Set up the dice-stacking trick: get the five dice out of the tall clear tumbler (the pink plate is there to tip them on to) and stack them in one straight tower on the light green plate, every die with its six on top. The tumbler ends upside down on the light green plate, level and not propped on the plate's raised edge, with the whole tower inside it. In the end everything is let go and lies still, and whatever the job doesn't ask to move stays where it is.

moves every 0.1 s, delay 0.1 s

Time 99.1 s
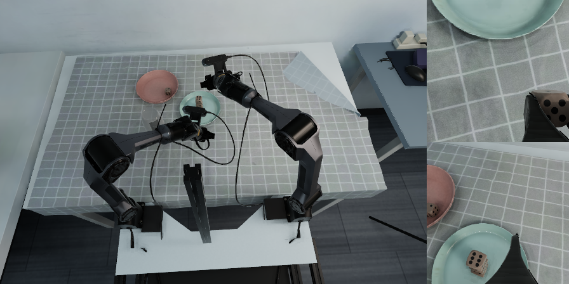C563 R499690415483566573597499524049 L483719366511591539598497478026

L500511501499500502490
L500511500
L499512500499500503490
L500509500
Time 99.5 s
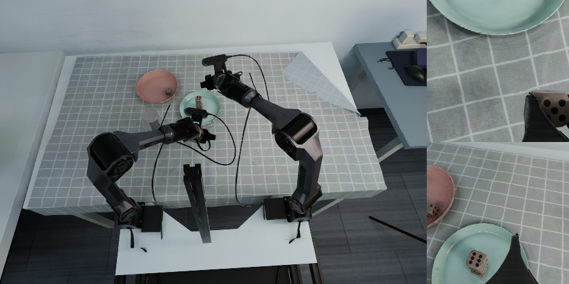C563 R499690415483566573597499524049 L483722366510592538598498478026

L499505501
L499502501
L499502502
L499502502
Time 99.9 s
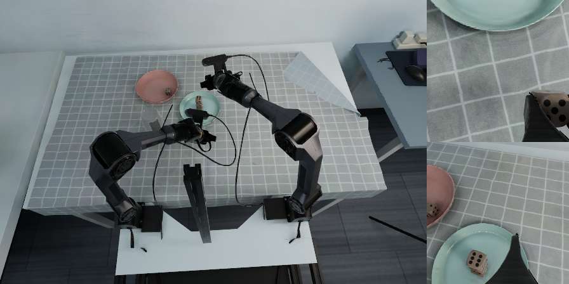C563 R499690415483566573597499524049 L483724366509592537598499479026

L499502502
L499501501
hold
hold
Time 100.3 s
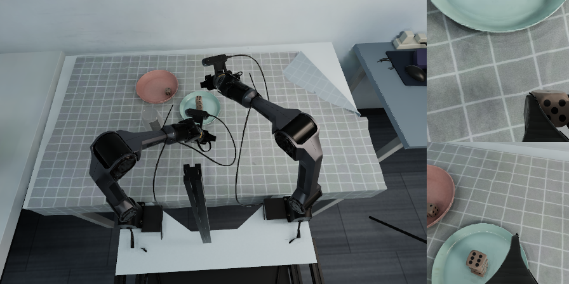C563 R499690415483567573597499524049 L483724366509592538598500478026

hold
L500513501
L500524502
L499524501
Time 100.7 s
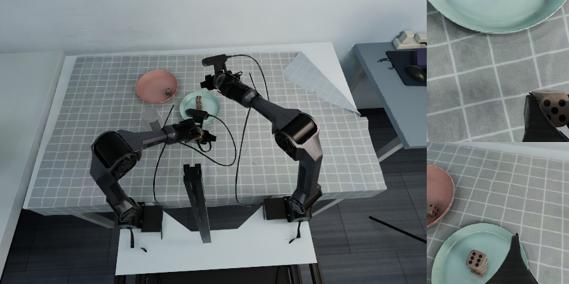C563 R499690415483567573597499524049 L484726367509592538598500478026

L498517500
L497509500
L497506500
L496506499
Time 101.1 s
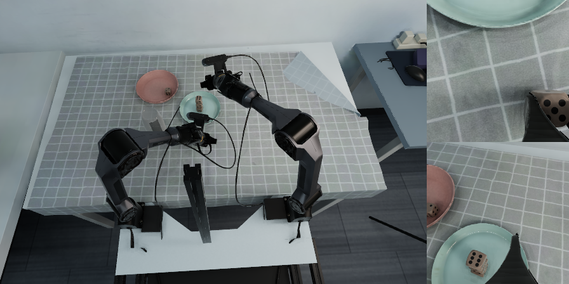C563 R499690415483567573597499524049 L484731367509592538598500478026

L496505499
L496504499
L496504500
L496503500
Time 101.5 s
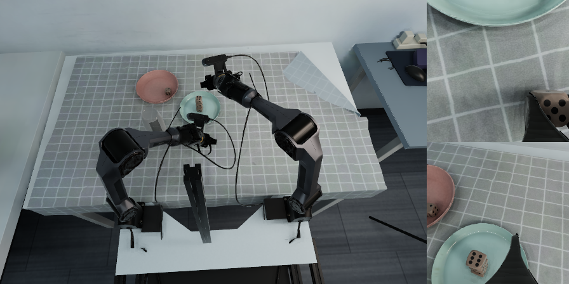C563 R499690415483567573597499524049 L484732367509592538598499478026

L496503499
L496502499498499501508
L496502499
L497502499
